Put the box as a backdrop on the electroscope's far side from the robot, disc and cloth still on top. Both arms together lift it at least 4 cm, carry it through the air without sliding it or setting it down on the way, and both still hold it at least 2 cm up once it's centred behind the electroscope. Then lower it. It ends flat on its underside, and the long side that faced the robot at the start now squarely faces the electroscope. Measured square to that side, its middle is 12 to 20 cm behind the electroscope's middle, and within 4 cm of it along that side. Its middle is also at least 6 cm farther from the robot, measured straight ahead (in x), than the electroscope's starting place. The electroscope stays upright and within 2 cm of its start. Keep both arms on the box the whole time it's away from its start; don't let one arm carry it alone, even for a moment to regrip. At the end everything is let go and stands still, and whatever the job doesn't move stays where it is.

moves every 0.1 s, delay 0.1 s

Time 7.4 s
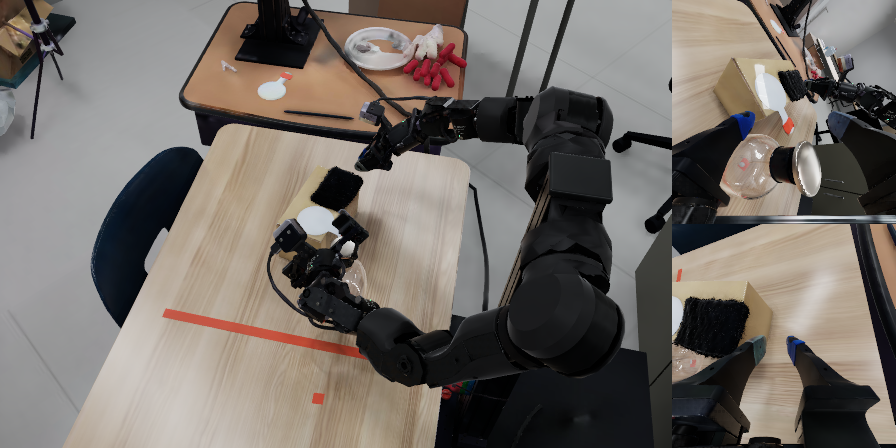C551 R511749488428570504527523594024e584685454 L495732436502535594566429525092e531694350

R491503485 L502508506
R495502485 L503505506500500500500
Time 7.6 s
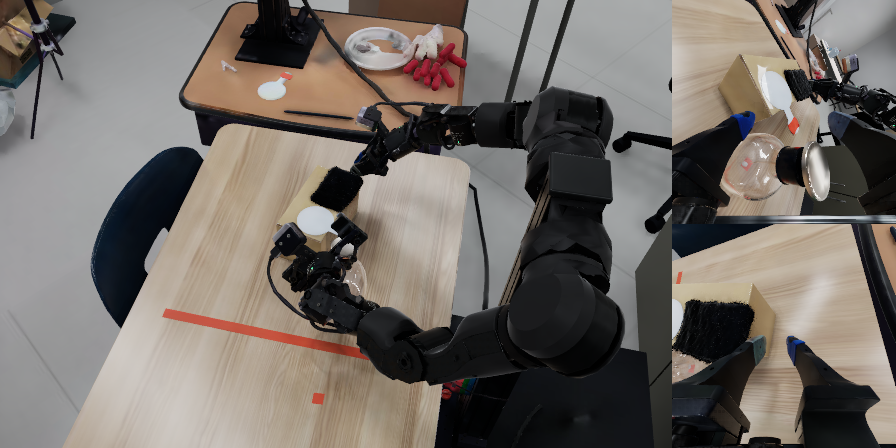C551 R508750485427568505527522594024e584686453 L494735436500536593566429527092e531693352

R496501487 L504503506e496496504
R496501486 L504502506e496496503
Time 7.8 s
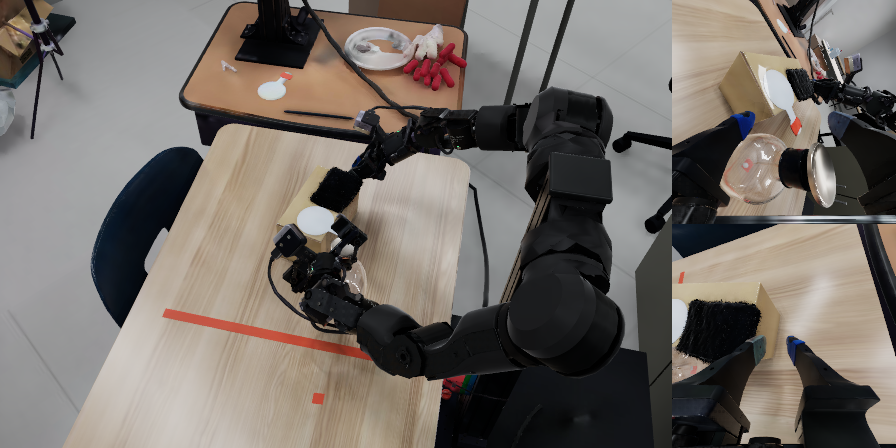C551 R507750483427568506527522594024e585686452 L495736437500535594565429527092e531692353

R496501486499499500500 L503502503
R496501487 L502499503
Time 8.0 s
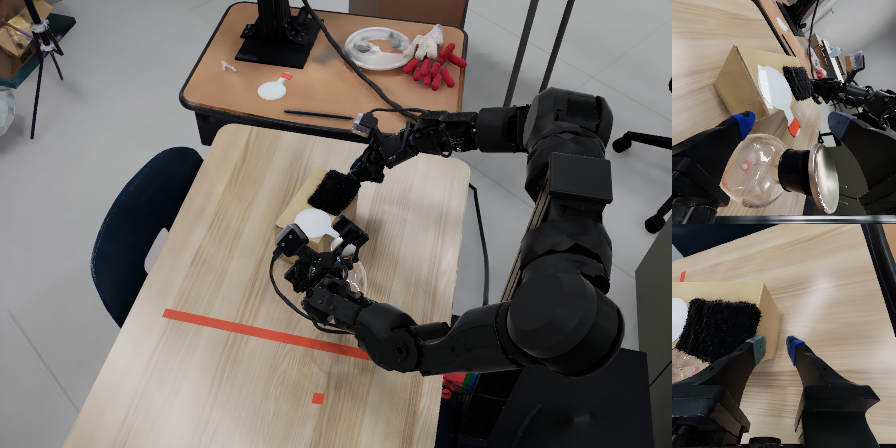C551 R507750481427568505527522594024e585687452 L495737437500536593566430527092e530692353

R496501488498499501500 L505496506
R496500488 L507495508502502500500
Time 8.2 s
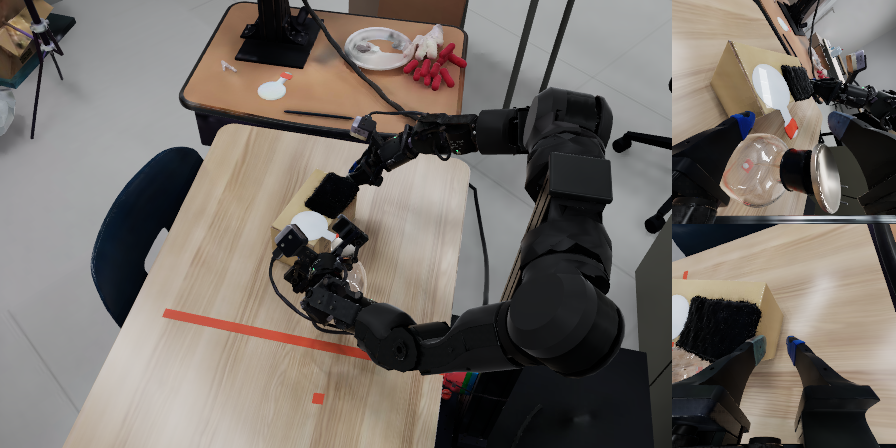C551 R506750479427568505527522594024e586687451 L495737437500537593566430528092e530692353

R497500487498498501500 L511493510503503500500
R496500485497496502500 L514490512504505500500
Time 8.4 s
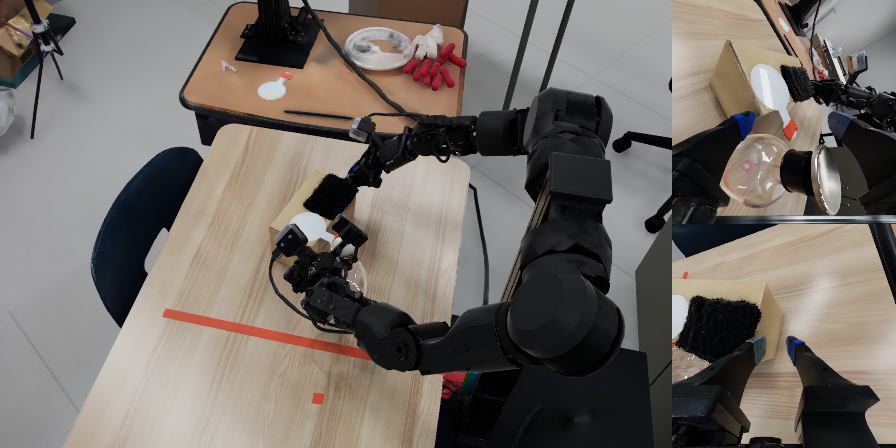C551 R506750479427568506528522593024e586687451 L495737437499537593566430528092e530692353

R494499484497496503500 L516489514504505500500
R494499483496496502500 L516488515505505499500
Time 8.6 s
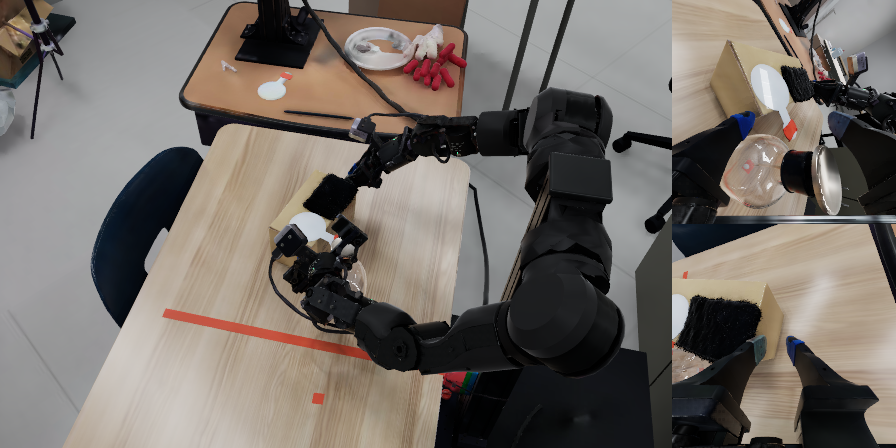C551 R506750479427568506528522593023e586687451 L494737437499537593566430529092e530692353

R493499481496495502500 L518487516505506499500
R492499479496494503500 L521486516505508500500
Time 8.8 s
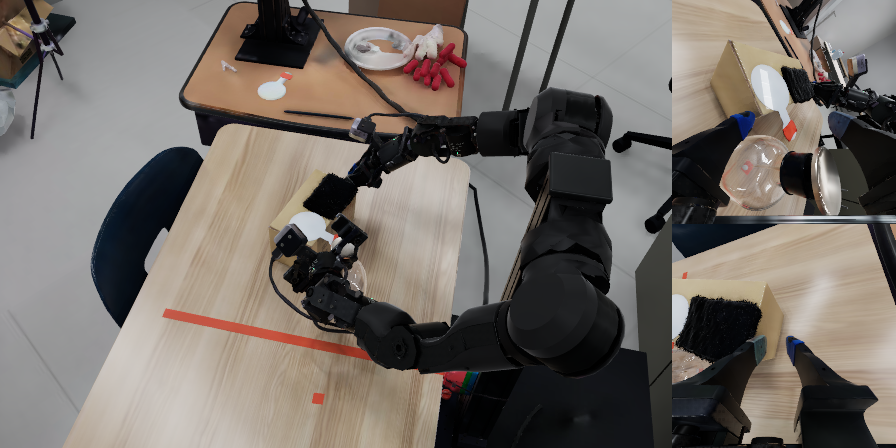C551 R506750479427568506529522593023e586687451 L494737437498537593565430529092e530692353

R492499477495494503500 L522484518506508500500
R492499476495494503500 L523483519507508499500
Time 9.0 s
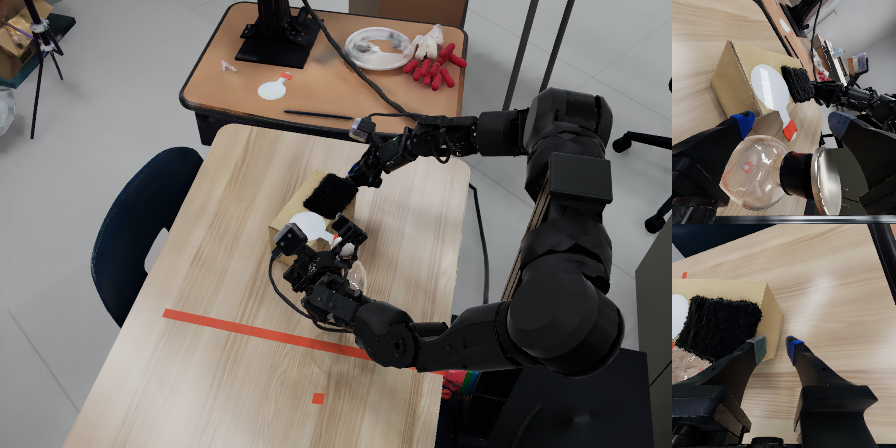C551 R506750479427568506529522593022e586688451 L494737437499537593565430529092e529691353

R492499476495494503500 L523483518507508500500
R492499476495494503500 L523483518507508500500
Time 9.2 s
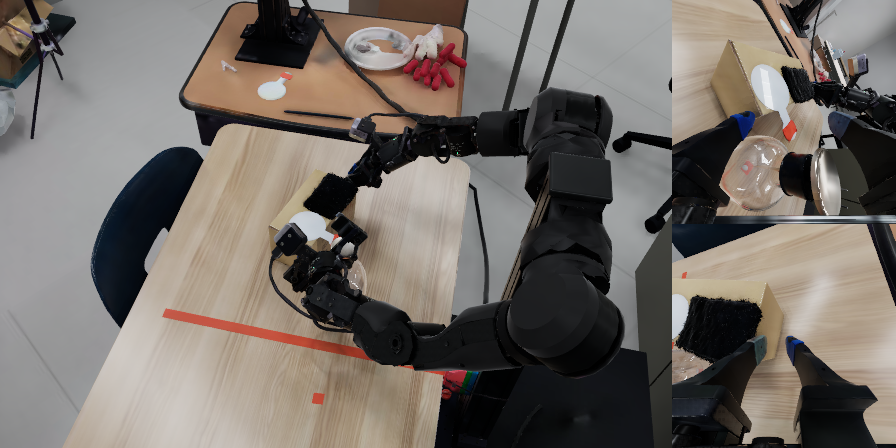C551 R506750479427568507529522593022e586688451 L494737437498537593565430529092e529691353

R492499476495494503500 L523483518507508500500
R492499476495493503500 L523483518507508499500
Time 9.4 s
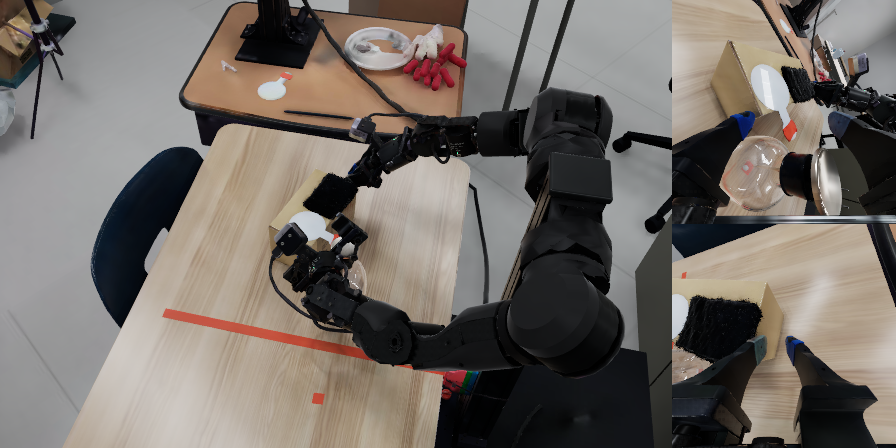C551 R506750479427568507529522593022e586688451 L494737437498537593565430529092e528691353

R492499476495493503500 L523483518507508499500
R492499476495494503500 L523483518507508499500
R492499476495493503500 L523483518507508499500
R492499476495493503500 L522483518507508499500
R490498473494493504500 L525480520508509499500
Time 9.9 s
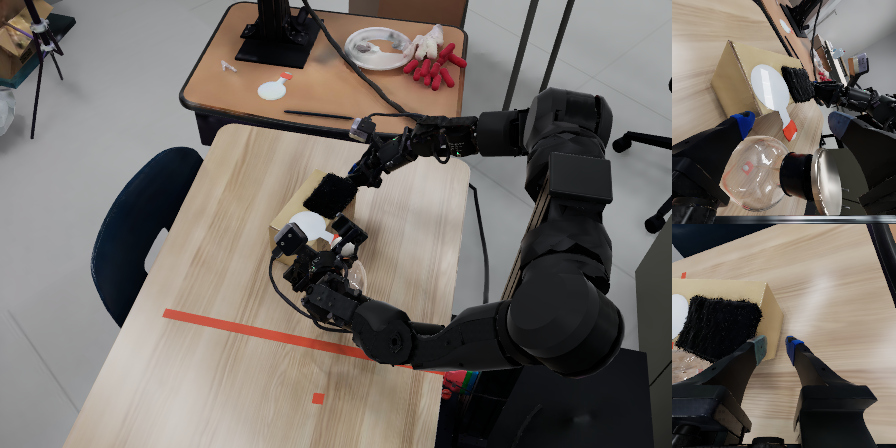C551 R506750479427568507529522593022e586688451 L494737437498537593565430529092e528690353

R489496469494492505500 L528477523509509499500
R487491468493492505500 L528471525510510499500
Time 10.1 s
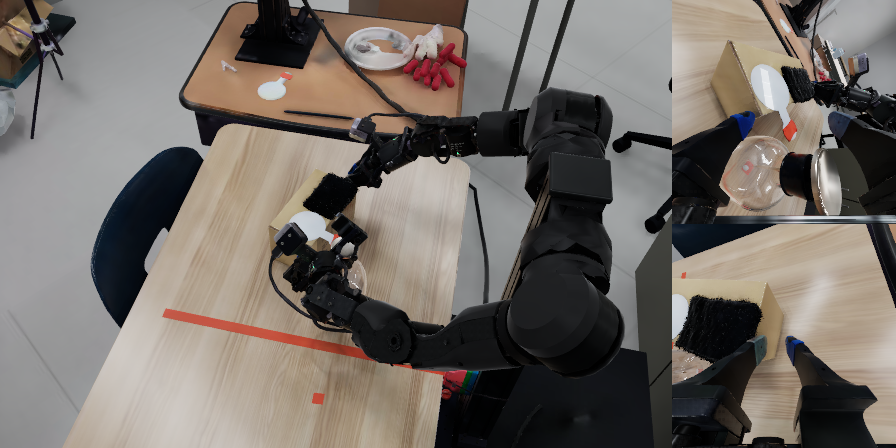C551 R506750479427568507529522593022e586688451 L494737437498538593565430530092e528690353

R485487467493491505500 L529465526511510499500
R481475469493490506500 L527454526511511499500
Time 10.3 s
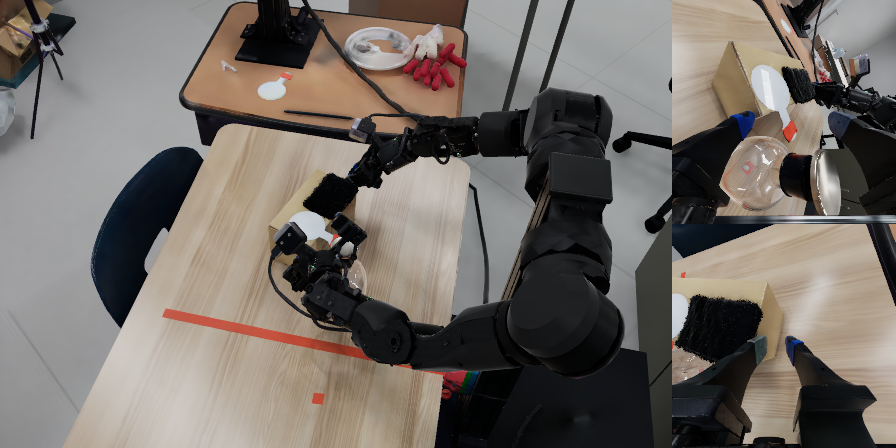C551 R506750478428569507530522593021e587687451 L494737437498538592565431530092e528690352

R479465470494490508500 L525445527512511500500
R475455471494490509500 L522437525513511501500e504504499
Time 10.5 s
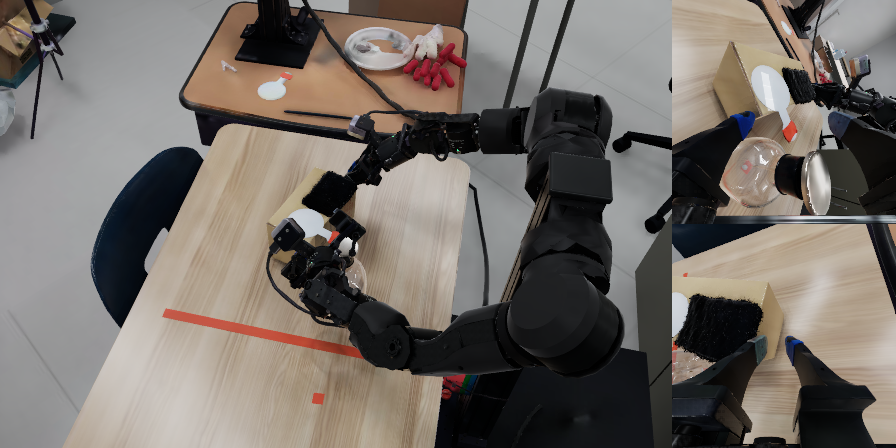C551 R505747478428569507530522593021e587686452 L493733438497539592565431531092e527690351

R475452471494490509500 L520435523512511501500e504503500
R471452467495488509500 L518437519513508500500
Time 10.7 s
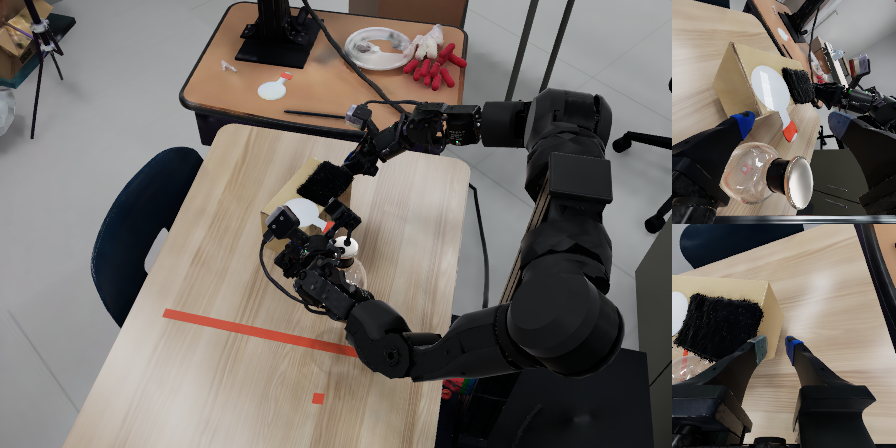C551 R503740479427568507530522593021e588685453 L490725438497538592566432530092e527690349

R469454463496487509500 L517442514511508502500
R463461455495484510500 L514450506511506503500
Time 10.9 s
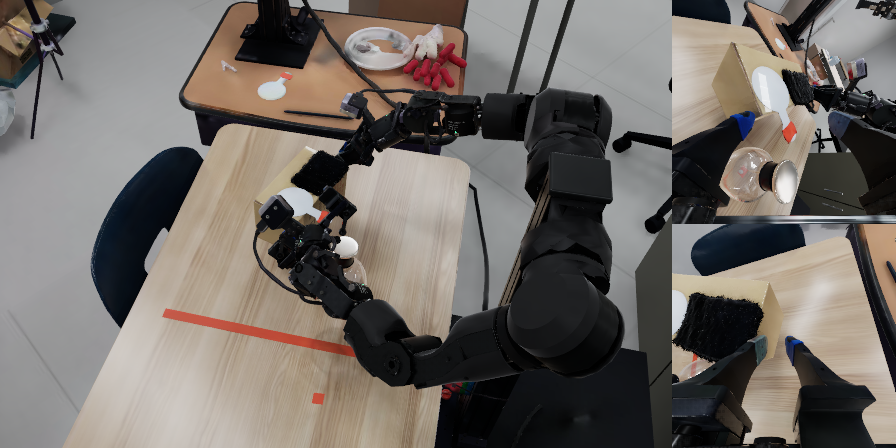C551 R500733478427568507529522593021e588683455 L488718438495537593566432531092e526691347

R459466449495483510500 L512457500510505503500
R469478452494484508500 L518469504509506501500e508507498
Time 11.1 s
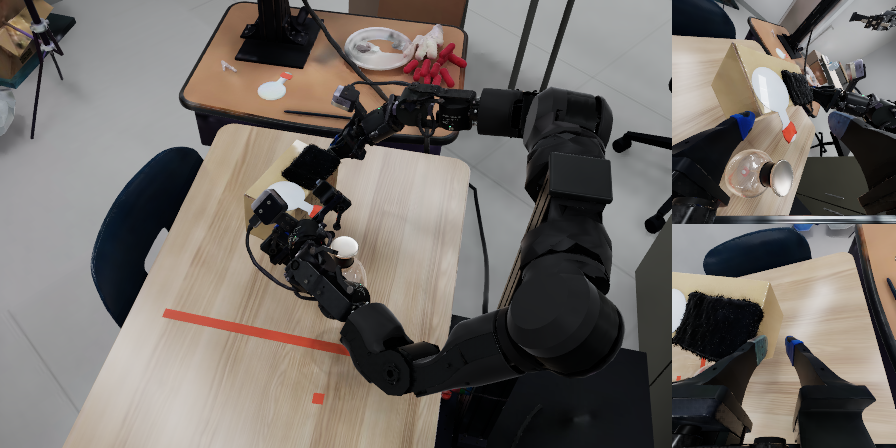C551 R495727476425566505525522594021e586683455 L484712435491535593567433532092e525690344

R470487448494483507500 L520481501508505500500e513511498
R469494443494482506500 L519489498508503498500
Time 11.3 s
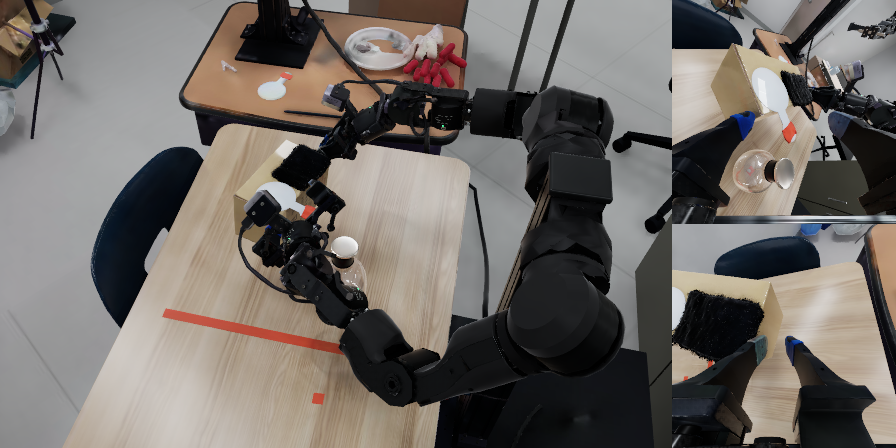C551 R491725473424565502521522595021e583683455 L482709432487534593568434533092e526691341

R472494445494483507500 L521490501507505498500
R473498444493483507500 L520494501507505499500
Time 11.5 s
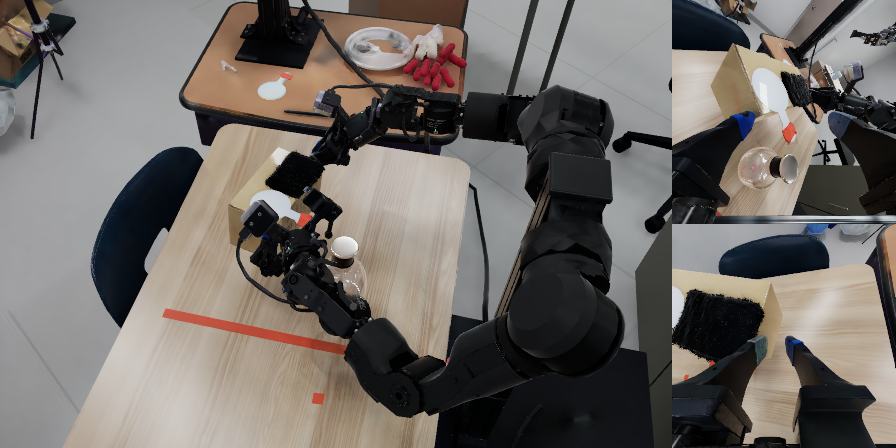C551 R487726469424565500517521596021e580684454 L480710427483534592566434536092e528693339

R473502443493482507500 L520497501507504499500
R475502443492482506500 L521498502507505499500
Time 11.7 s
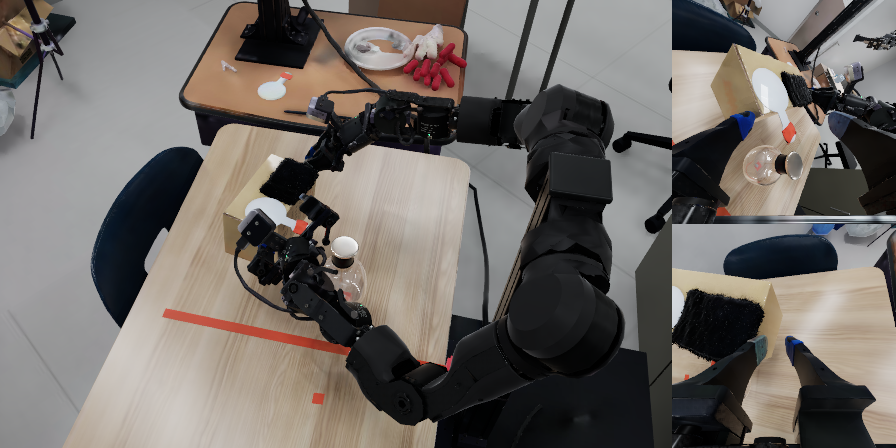C551 R484728466424564497514521597021e577686453 L478712424479534592564434539092e529693337

R479502447493484506500 L523498507507506499500
R481500450493485506500 L524497511507507500500e512509505
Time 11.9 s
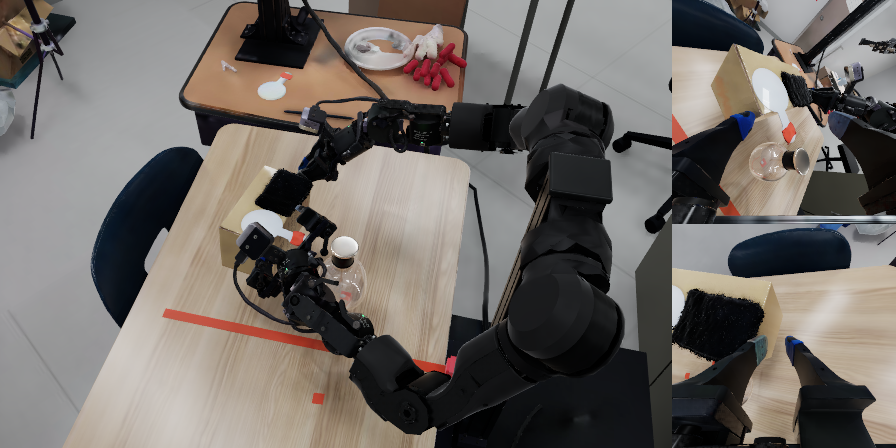C551 R481730462424565494510521597021e574687452 L477714420476534591563434541092e530694334

R483501451493486506500 L525496513507508500500e512508507
R485498454493486506500 L526495516507508499500
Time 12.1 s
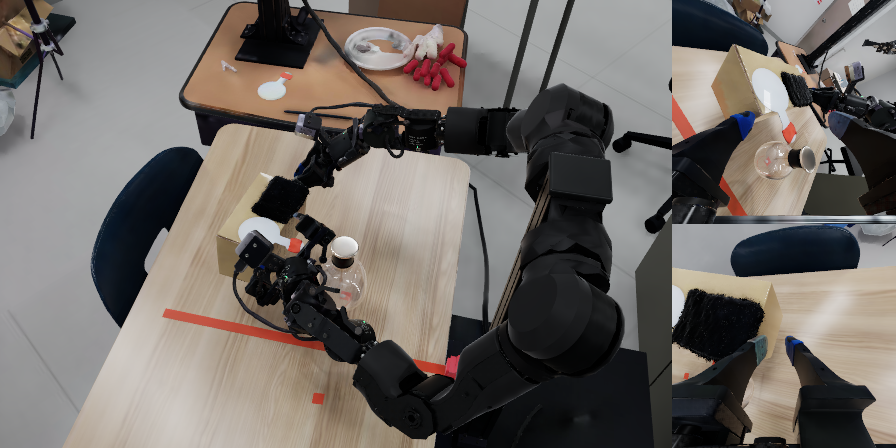C551 R480732460424564492508521597021e572688451 L476716418474535590562435543092e531695334

R488495458493487506500 L527492520507509499500
R488495458493487506500 L527491521508510499500
